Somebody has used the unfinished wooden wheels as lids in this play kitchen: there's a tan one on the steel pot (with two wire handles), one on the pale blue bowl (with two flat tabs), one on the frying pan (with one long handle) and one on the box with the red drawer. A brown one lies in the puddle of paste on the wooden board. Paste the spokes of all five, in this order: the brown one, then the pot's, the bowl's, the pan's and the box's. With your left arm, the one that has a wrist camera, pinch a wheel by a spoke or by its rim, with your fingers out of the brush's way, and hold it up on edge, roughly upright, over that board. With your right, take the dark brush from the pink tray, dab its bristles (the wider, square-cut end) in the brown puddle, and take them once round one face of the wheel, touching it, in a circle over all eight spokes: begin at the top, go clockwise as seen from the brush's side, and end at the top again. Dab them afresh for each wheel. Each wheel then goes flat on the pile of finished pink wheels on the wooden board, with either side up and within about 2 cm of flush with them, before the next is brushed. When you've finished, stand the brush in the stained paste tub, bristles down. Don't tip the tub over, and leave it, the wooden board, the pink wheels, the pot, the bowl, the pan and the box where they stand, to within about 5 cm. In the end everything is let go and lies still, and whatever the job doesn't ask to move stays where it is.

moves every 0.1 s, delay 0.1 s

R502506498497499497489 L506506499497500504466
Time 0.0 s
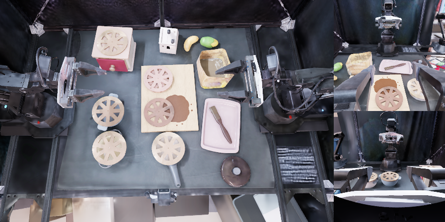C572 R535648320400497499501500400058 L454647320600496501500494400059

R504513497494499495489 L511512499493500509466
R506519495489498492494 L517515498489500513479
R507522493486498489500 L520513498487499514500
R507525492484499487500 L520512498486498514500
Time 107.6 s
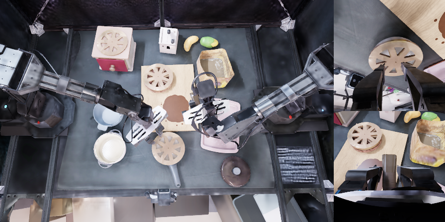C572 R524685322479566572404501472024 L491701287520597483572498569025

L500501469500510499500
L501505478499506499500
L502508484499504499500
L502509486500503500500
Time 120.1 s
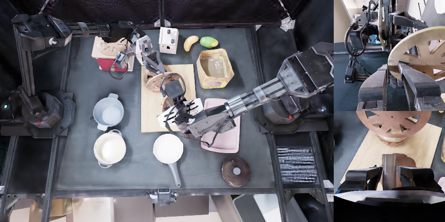C572 R502688320473572564409502459024 L496672339552501415499600500016

R488461519508501506490
R495478512503502504490
R499488504
R499491501
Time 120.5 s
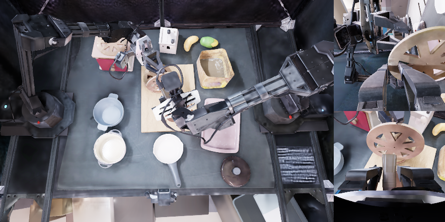C572 R499680325471567568408501460024 L496672339552501415499600500016

R499491501
R500491501
R500493501
R500496501
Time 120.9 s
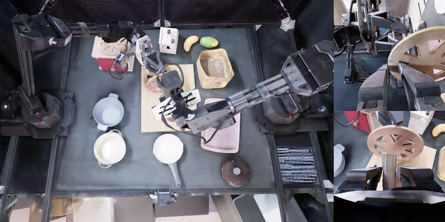C572 R499678325470567568408500460024 L496672339552501415499600500016

hold
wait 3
R500500503
R500500506500501500490
R500500506
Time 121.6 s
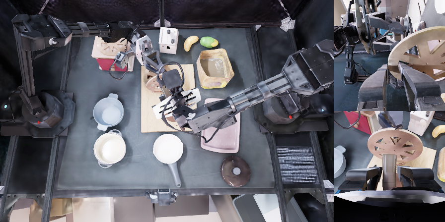C572 R499677326470567568408500460024 L496672339552501415499600500016

R500500506500502500490
R500500507
R500501506
R499501506500502500490
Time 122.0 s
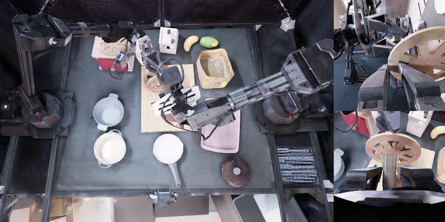C572 R499677328471567569408499462024 L496672339552501415499600500016

R498501506
R499502505
R498503506500502500490
R497503506
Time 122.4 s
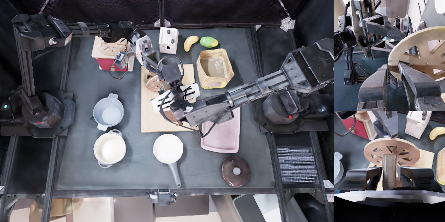C572 R498676330472567569407498464024 L496672339552501415499600500016

R498504505500502499490
R497506506
R497507506500502499490
R498508505
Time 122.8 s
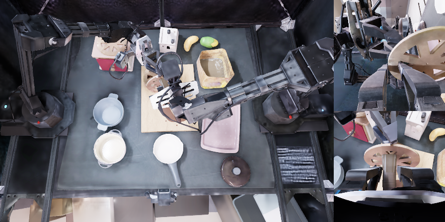C572 R497676332473566570406498466024 L496672339552501415499600500016

R499508502
R499508501
R499507501
R500508501
R500508501
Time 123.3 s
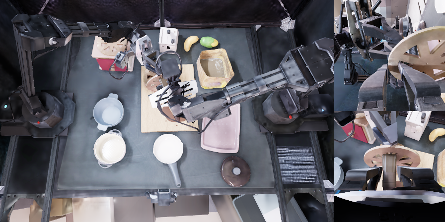C572 R497676333473567570406498466024 L496672340552501415499600500016

R500506501
R500504501
R501502501
hold
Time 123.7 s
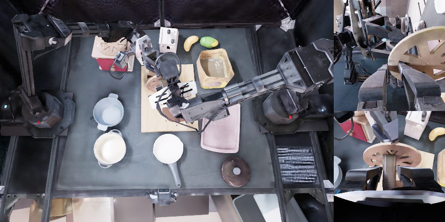C572 R497677333474567570406499466024 L496672340553501415499600500016

hold
R503501502
R506501502501500499490
R511501504501501498490
R514500504
R515501505501500498490
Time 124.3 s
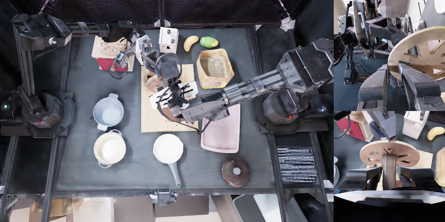C572 R499679333476567570406501467024 L496672340553501415499600500016

R516502505501500497490
R515505505501500496490
R514506505501500496490
R512509504501500496490
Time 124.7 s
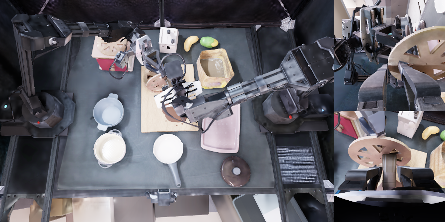C572 R503682335479567571406505467024 L496672340553501415499600500016

R509510503502500496490
R506511502502500496490
R504514501501500495490
R501517500501500495490
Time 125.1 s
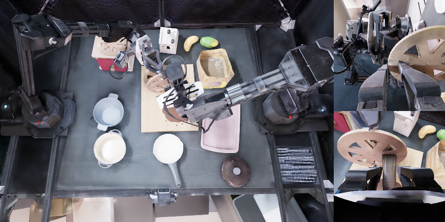C572 R505685336482567572406509468024 L496672340552501415499600500016

R498517500501500495490
R495515499501500496490
R491512498
R488508496
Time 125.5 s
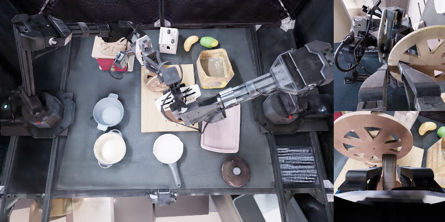C572 R504691336485567573406514468024 L496672340552501415499600500016

R486506495
R484504495500499501490
R483501495
R483498495500499503490
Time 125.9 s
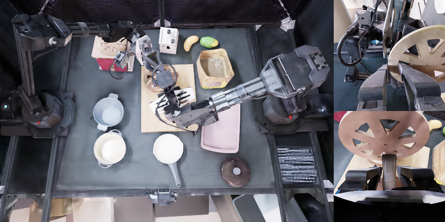C572 R499694334485567573406514468024 L496672340552501415499600500016

R483496494500499504490
R483492493500499504490
R483490494499499505490
R485488494499499505490
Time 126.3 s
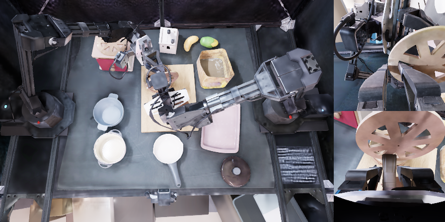C572 R494693333483567572406510468024 L496672340552501415499600500016

R487486494499499505490
R489484495499499505490
R491482496500498505490
R495480497500498505490
